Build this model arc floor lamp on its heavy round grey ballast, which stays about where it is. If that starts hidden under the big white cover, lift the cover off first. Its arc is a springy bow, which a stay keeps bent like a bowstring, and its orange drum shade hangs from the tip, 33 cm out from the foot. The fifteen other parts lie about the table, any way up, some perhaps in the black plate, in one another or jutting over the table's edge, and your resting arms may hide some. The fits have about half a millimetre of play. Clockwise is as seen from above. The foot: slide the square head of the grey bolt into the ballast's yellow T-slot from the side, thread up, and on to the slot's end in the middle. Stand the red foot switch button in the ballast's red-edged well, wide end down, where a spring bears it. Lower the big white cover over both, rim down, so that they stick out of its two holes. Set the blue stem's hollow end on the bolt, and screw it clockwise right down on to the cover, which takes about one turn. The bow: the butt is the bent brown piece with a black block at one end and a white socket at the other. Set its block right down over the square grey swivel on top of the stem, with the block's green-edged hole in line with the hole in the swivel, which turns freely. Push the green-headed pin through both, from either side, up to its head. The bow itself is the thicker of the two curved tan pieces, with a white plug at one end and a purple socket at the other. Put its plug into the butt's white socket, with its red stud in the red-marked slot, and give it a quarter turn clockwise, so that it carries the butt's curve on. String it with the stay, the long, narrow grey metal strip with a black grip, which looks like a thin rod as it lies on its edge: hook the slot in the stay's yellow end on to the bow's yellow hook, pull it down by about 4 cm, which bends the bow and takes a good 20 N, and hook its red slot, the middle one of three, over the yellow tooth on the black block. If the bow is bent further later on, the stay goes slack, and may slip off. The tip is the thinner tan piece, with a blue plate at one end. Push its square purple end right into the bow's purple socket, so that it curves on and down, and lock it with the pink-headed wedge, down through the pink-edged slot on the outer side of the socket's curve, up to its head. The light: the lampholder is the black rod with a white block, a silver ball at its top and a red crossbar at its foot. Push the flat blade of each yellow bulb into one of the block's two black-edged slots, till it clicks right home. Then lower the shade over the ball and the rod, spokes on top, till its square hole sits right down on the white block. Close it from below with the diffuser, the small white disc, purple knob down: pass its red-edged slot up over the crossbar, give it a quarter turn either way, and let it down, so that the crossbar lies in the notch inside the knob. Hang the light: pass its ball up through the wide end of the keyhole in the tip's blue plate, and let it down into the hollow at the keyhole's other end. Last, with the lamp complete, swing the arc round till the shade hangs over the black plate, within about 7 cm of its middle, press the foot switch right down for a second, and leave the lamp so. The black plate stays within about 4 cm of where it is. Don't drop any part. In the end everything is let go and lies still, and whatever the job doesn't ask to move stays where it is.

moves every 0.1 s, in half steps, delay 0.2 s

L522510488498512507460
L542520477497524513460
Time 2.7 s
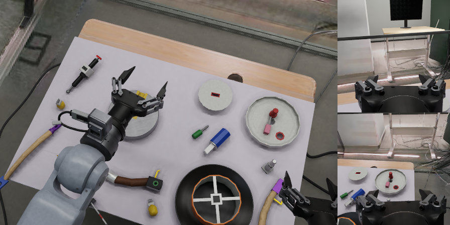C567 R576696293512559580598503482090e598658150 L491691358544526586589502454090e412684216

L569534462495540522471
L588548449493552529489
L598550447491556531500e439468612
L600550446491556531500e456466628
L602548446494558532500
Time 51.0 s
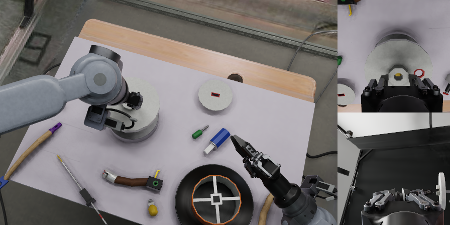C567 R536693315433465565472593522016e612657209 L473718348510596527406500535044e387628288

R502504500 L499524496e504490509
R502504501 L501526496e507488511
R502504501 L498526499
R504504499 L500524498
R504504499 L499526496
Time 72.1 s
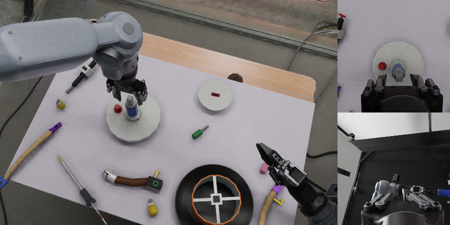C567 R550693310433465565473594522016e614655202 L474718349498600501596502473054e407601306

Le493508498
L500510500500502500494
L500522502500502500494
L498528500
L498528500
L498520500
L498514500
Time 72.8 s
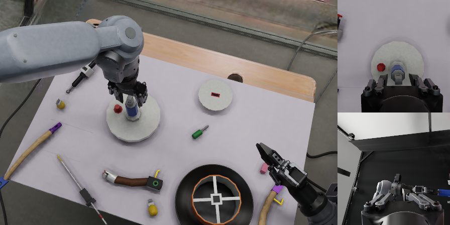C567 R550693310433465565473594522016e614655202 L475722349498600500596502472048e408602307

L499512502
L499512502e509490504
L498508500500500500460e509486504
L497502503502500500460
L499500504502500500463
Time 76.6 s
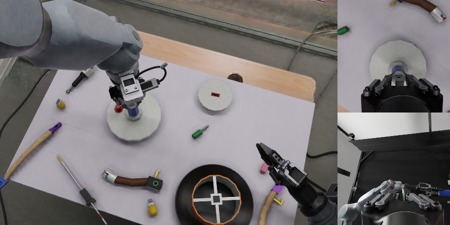C567 R550693310433465565473594522016e614655202 L474726348501600501403501475030e445573309

L497504495498558500490e480508503
L499504494498558500490
L499504494498558500490
L497504495498558500490
L497504495498550500490
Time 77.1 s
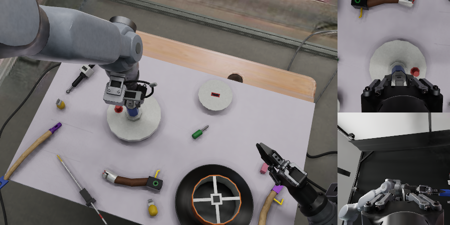C567 R550693310433465565473594522016e614655202 L474726348501600501405500530030e444574309

L497506495498540500490
L497506495498546500490
L497506495499556502490
L495504495499560502490
L495504495498560500490
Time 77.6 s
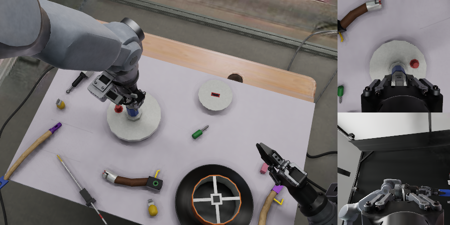C567 R550693310433465565473594522016e614655202 L474726349500600500430500571030e445574309

L495504495498536500490
L495504495500512502490
L495504495
L495504495
L495504495
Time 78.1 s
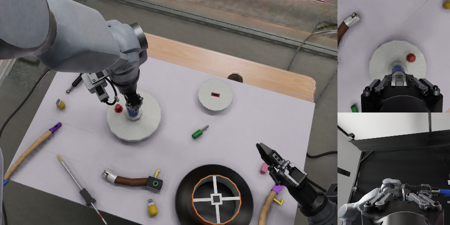C567 R550693310433465565473594522016e614655202 L474726349500600500452500588030e447574309

L495504495
L495504495
L495504495
L495504495
L495504495
L495504495
L495504495
L495504495
L495504495
L495504495
L495504495498500500517
L495504495498500500517
L495504497498500500515
L498500500500502500505
hold
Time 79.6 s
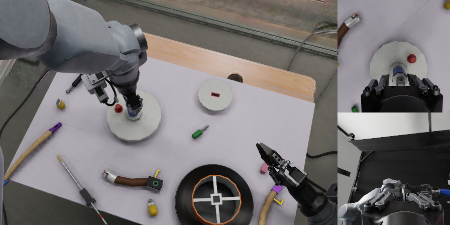C567 R550693310433465565473594522016e614655202 L473727348500600499452501588045e447574309

hold
hold
L498500499500482500500
L498500499500466500500
L500500498500444500500
L503500497500428500500
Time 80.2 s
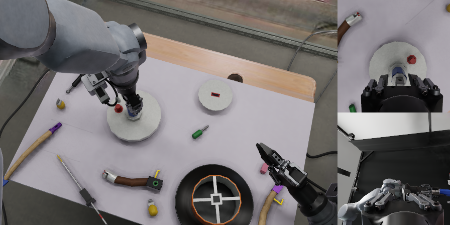C567 R550693310433465565473594522016e614655202 L473727348500600500442500581046e446574309

L502500493498424499500
L501502494498422499500
L501502498500422500500
L503502497500424500500
L503500497500424500500
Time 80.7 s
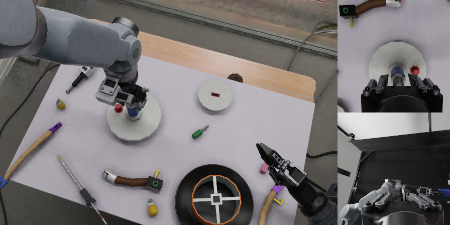C567 R550693310433465565473594522016e614655202 L473727348500600500403500522046e442575309

L501500498500422498500e469512501
L503502497500422498500e462516503
L503502495500422498500
L507500496500424498500
L505500497500424498500
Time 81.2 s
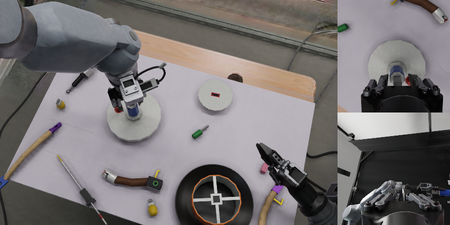C567 R550693310433465565473594522016e614655202 L474727348500600501413501451046e436577310

L503502497500422498500
L503502495500422498500e455530501
L505502497500442498500e461528501
L509500494497460497500
L508500498500480498460
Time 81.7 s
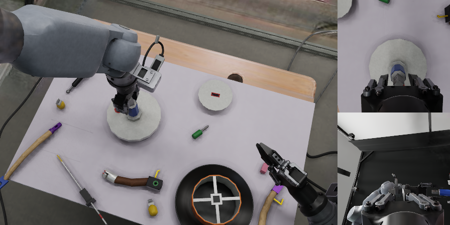C567 R550693310433465565473594522016e614655202 L474727348500600502463502407046e430581310

L503500503500494500460
L502500500500498500466
L502500500500500500471
L503500497500500498471
L501500498500500498471
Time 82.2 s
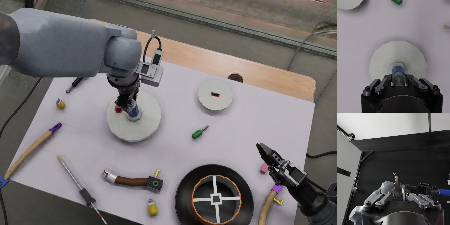C567 R550693310433465565473594522016e614655202 L475727348500600502471502404030e428582310

L501502498500516500490
L501502498498534500490
L501502498498548500490
L500502498500556500490
L499500496500560500490
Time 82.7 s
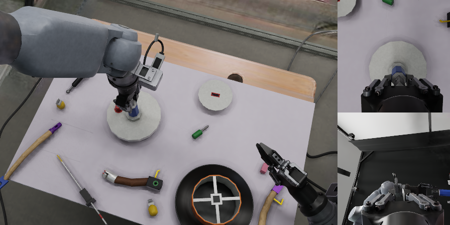C567 R550693310433465565473594522016e614655202 L475727348501600501451502413030e429581310

L499500496498560500490
L499500496498560500490e502500500
L500500498500560500490e498502500
L501502498500550500490
L501502498498540500490
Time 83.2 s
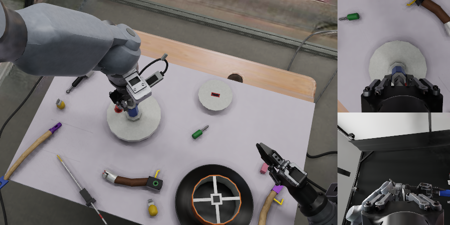C567 R550693310433465565473594522016e614655202 L474727347501600501412501453030e432579310

L501502498498548500490
L500502498500558500490
L500500498500560500490
L499500496498558500490e494504499
L497500497498558500490e492506500
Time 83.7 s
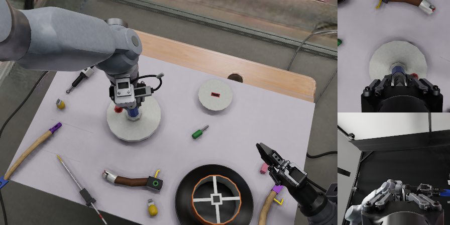C567 R550693310433465565473594522016e614655202 L474727348501600501400501500030e434579310

L500500498498558500490
L500502498500550500490
L500502498500540500490
L499502496498546500490
L498500499498556500490
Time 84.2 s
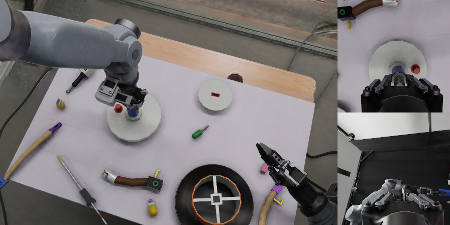C567 R550693310433465565473594522016e614655202 L473727348501600500412500548030e435579310

L498500499498558500490e533486500
L500500498500558502490e545482499
L496500499500560502490
L498500499498560500490
L498500500499550502490
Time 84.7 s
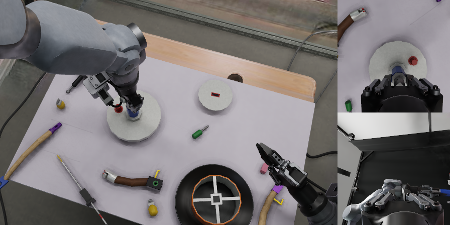C567 R550693310433465565473594522016e614655202 L473728348500600500451500587030e440577310

L498502500500540502490
L498502500500546500490
L498500499500556500490
L498500499500560502490
L498500499500560502490
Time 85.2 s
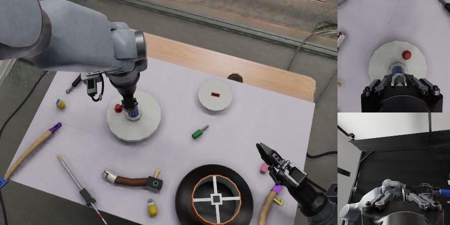C567 R550693310433465565473594522016e614655202 L473728349500600500496500600030e445575310

L498500499499560502490
L498500499499560502490e500502500
L495502503500550502490e490504502
L497502505500538500490
L499502502500528500490
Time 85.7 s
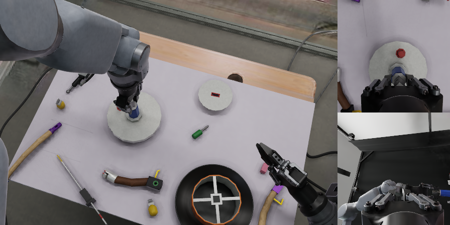C567 R550693310433465565473594522016e614655202 L473728349499600500548501588030e449574309

L499502502500520500490
L499502502500510500490e488504501
Le486504501
hold
hold
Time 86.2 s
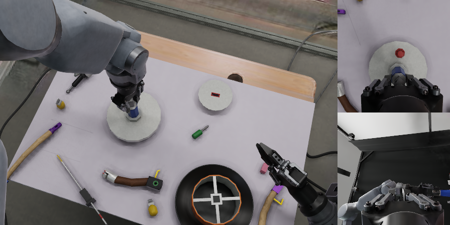C567 R550693310433465565473594522016e615655202 L474728349499600499561501579030e448575309

hold
R475502498497502497500 L498502500502498500523
R448504498494502493500 L498502500502498500523
R414500494492502492500 L500500500500500500519
R398498494491504490500 L500500498498500500506
R388496490492502492500 L500492500e482500500
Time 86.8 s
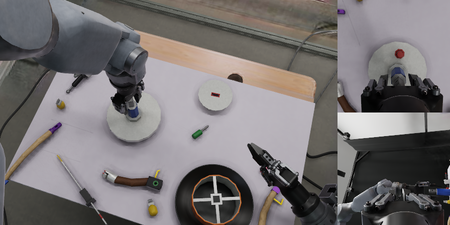C567 R538695311432473569480596518016e614656200 L473728349499600500561500579051e446575309

R388496490490502492500e487520483 L502482500e477492498
R388498490489502490500e482526484 L506468499
R389494492491502490500 L506460499
R387494493491502490500 L504444501
R381494492489502490500 L502434500
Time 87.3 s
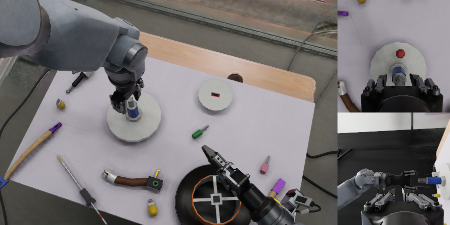C567 R514696310432486572490599510016e611660198 L473723349499600500561501579052e443571308

R378496489489504490500 L503426495500494498500
R378496489491504490500e451550510 L499426488498488499500
R407496490492500494500e456542507 L495442481492476500500
R439494494493502498500 L493462473487464499500e462484489
R476498502 L491482465484450496500e453500495
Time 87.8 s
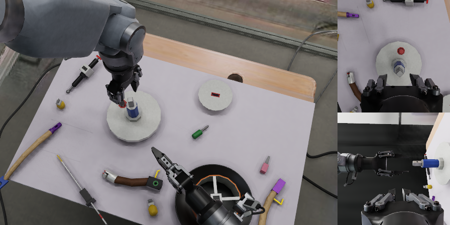C567 R484697308434499575500600501016e604668201 L473707347499600496553504585052e438562303

R487496497 L494492458484440494500
L491498457485438498500
L492500461485438498500
L495502464487438497500
L494504467487438499500
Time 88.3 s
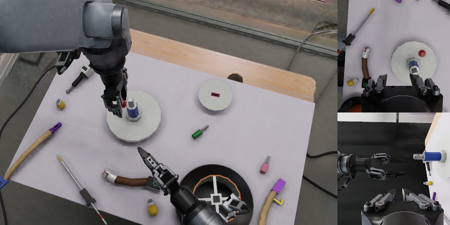C567 R481696309435501576501600500016e601671202 L470705337507598484502516599052e427562302

L496506468487438499500
L495508472487438499500
L496510474487438497500e482498492
L499512478485438498500e497492495
L491516482484438500500
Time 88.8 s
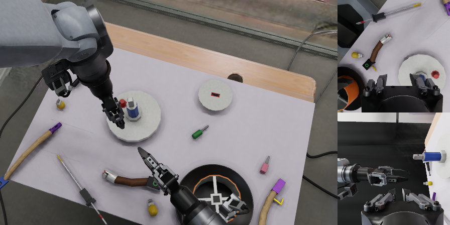C567 R481696309435501576501600500016e601671202 L469707329520596480447528580052e417565300

L493518481484438500500
L492522477481438498500e498502500
L494524477481440497500e507500502
L489528482480440501500
L491528480478440501500
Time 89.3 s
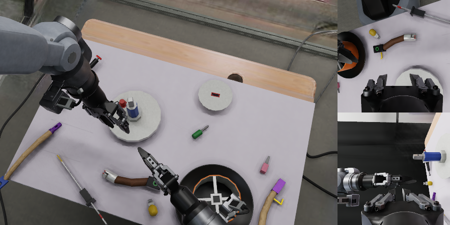C567 R481696309435501576501600500016e601671202 L469712325533592481414538533052e414566300

L492530477477440499500
L493532473475440500500
L492534469474442502500
L492532467474442502500e462532497
L491534463472442503500e451534492
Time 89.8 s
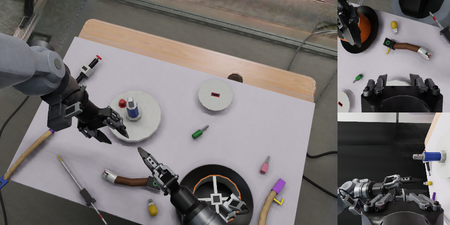C567 R481696309435501576501600500016e601671202 L468719319544588483412538473052e412570301

L496532460472440503500
L497530462473442507500
L491530455473442507500
L488532453473444507500e451532483
L488530450473444507500e441536478
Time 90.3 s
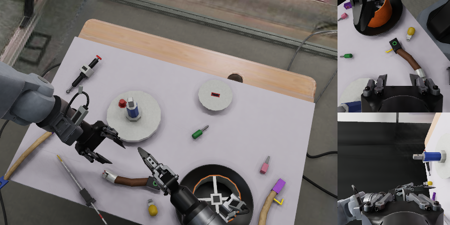C567 R481696309435501576501600500016e601671202 L467727311549587487440522423052e405577300

L499522461478452503500
L500516465482462502500
L498512476488472501500
L500508482492482500500e474516486
L500504492496492501500e481510488
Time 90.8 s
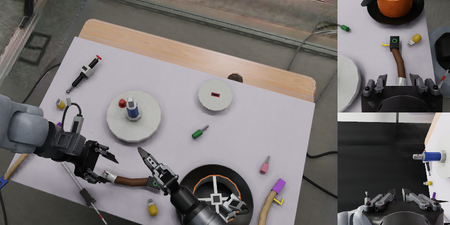C567 R481696309435501576501600500016e601671202 L464733302549586491475504403052e396583296

L504498499
L504498501
hold
hold
L512518497500498500490
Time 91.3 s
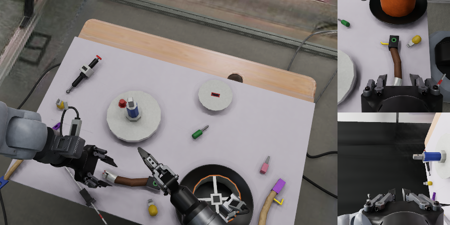C567 R481696309435501576501600500016e601671202 L464733301549587491479502402052e394585296

L521536495500498500490
L523542492498500500493
L522538497
L518532500
L516526498
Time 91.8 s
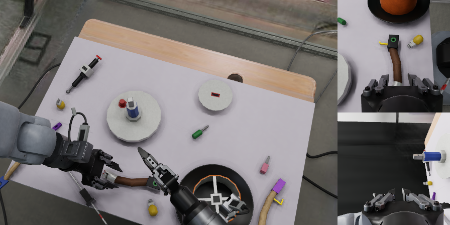C567 R481696309435501576501600500016e601671202 L468741300549587491480501402043e397590299

L512518499
L510512500
L507506502500500500460
L504502501500500500460
L502500501500500500470e493504498
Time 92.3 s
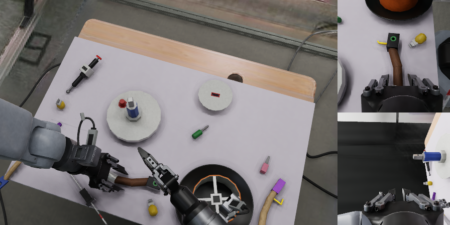C567 R481696309435501576501600500016e601671202 L471745300549587491479501402031e401595302

L502500501500500500481e493504496
L500500502500500500481
L500500502502500500481
hold
hold
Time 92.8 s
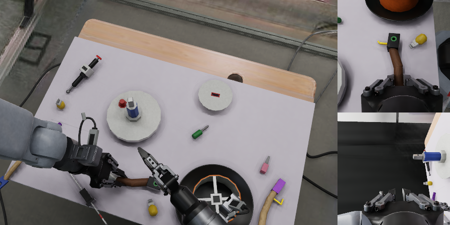C567 R481696309435501576501600500016e601671202 L471745300549586491479502402020e400595302

hold
hold
L500476500
L500454500
L504436507506506499490
L505432511512512497490
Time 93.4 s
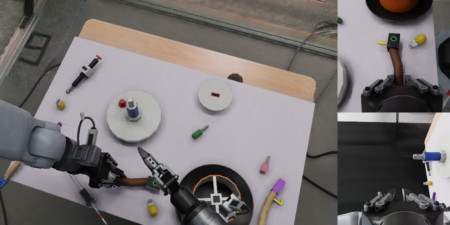C567 R481696309435501576501600500016e601671202 L471741300549587491480502402020e398592300

L507434521524522496490
L507440529532530494490e471460466
L507446535538538495490e471468468
L507450544546542493490
L509452545548544492490
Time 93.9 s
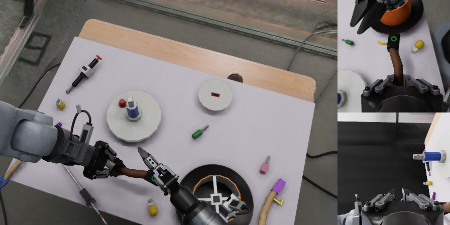C567 R481696309435501576501600500016e601671202 L471727306551586500457525413020e392582293

L506454542546544493490
L506454542546544493490e470490468
L504454542546544493490e462498464
L507454546546544493490
L504454550546542493490
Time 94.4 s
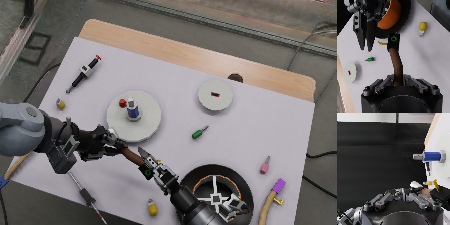C567 R481696309435501576501600500016e601671202 L473715317559579513431558457020e386577286

L502456549546542495490e473506474
L501458547546544495490e468514471
L507452552548544492490
L504452557548542492490
L503454555548542492490
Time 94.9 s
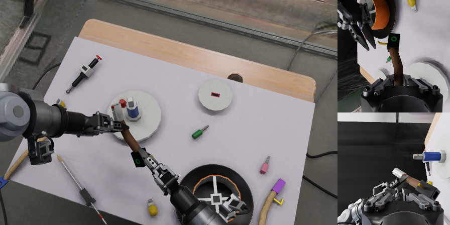C567 R481696309435501576501600500016e601671202 L474704328571569517429569516020e381578281

L503454553548544494490e491516496
L502456551548544494490e494518501
L504452557549542492490
L501456555548542494490
L503456555548544494490
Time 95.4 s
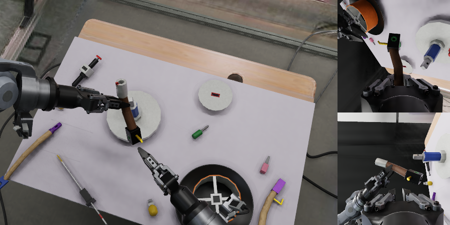C567 R481696309435501576501600500016e601671202 L476693339582556513452553570020e381580282

L503460553546542495490
L502464549542538496490
L502478541534530496490
L502490534526522498490
L499508523518516500490
